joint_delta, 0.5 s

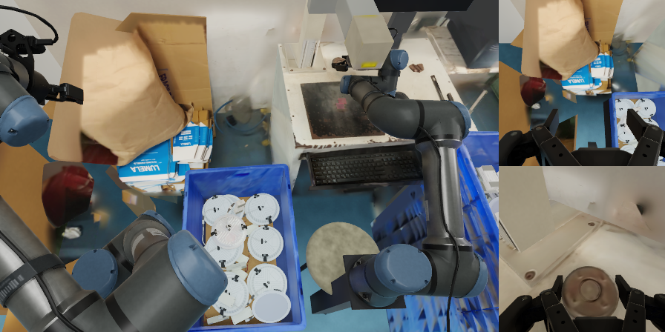R joints -94 -162 -49 -13 126 -31, 962 -432 14, 62 54 -57, 66 -76 0, 70. L joints -45 -55 -110 -84 71 40, 376 456 428, 47 2 -88, 2 -100 -1, 87. Camera -143 6 1007, 49 -1 -87, -2 -100 0

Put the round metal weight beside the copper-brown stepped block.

R479536477472514480460
